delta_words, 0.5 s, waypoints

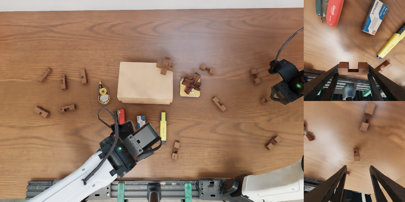R 442 598 177, 7 100 -1, 88 -6 47, 52. L -51 647 -15, 14 99 2, 89 -13 43, 61. Camera 705, -1 97 25, 100 1 0

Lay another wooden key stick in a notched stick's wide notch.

R right 2 down 40 near 7 tipnear 2 ccw 1 tipleft 6 open 1 L tipaway 0 close 40
